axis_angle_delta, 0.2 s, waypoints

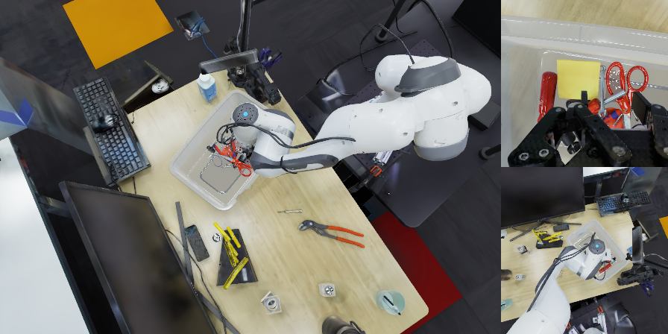R 463 -213 106, -8 0 -100, 93 35 -7, 56. Camera 719 84 1252, -18 -22 -96, -77 64 0

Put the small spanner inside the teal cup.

position: 0.8 -1.1 -0.4; rotation: -0.85 0.36 0.38 1.4; gripper: 5.6
